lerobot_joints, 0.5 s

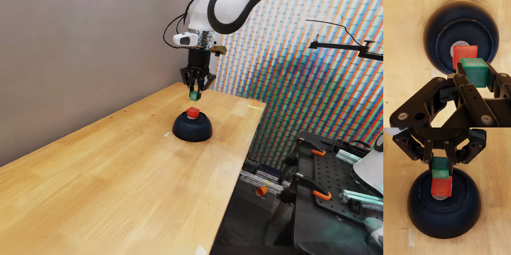R joints -13 25 20 -111 -11 135 -77, 616 64 158, 0 0 -100, -100 1 0, 29. Camera 305 633 406, 41 -75 -52, -85 -52 9
{"j1.pos": -13.2, "j2.pos": 25.0, "j3.pos": 20.3, "j4.pos": -111.3, "j5.pos": -11.1, "j6.pos": 134.8, "j7.pos": -77.0, "grip.pos": 33}

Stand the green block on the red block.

{"j1.pos": -12.8, "j2.pos": 27.9, "j3.pos": 19.9, "j4.pos": -111.5, "j5.pos": -12.7, "j6.pos": 137.6, "j7.pos": -75.9, "grip.pos": 0}
